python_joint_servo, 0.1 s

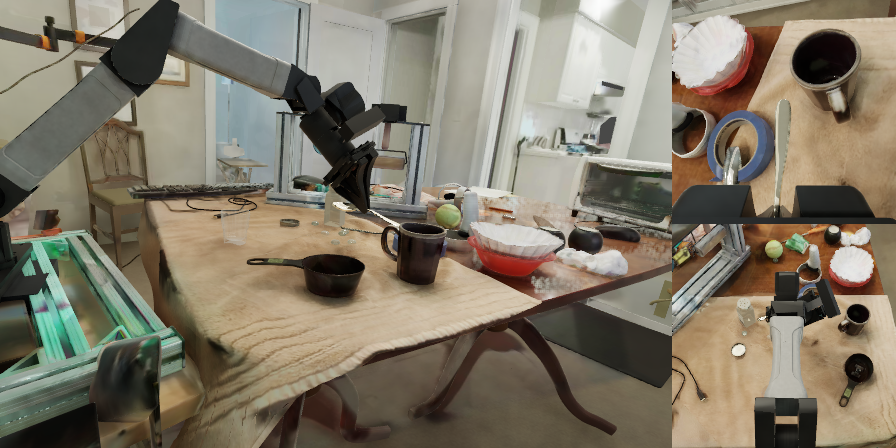R joints 1 134 119 -38 31 66, 583 -48 88, 51 -51 -69, -86 -36 -37, 4. Camera 204 -655 232, 45 86 -25, 89 -45 8
arm.servo_j([0.009, 2.344, 2.071, -0.671, 0.541, 1.150])
arm.gripper.move(0.004)

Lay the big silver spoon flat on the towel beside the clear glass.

arm.servo_j([0.083, 2.206, 1.916, -0.638, 0.613, 1.249])
arm.gripper.move(0.000)
